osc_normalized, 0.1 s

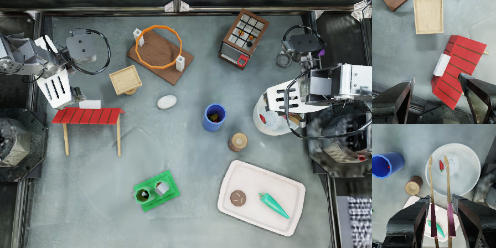R 51 -241 216, 14 7 -99, 13 -99 -5, 27. L 119 238 181, 10 -24 -97, -92 -38 0, 64. Camera -122 -7 845, 21 -2 -98, -1 -100 2

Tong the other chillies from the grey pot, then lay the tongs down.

[-0.001, 0.001, 0.003, -0.001, 0.000, 0.004, 0.22, 0.000, 0.000, 0.000, 0.000, 0.000, 0.000, -1.00]
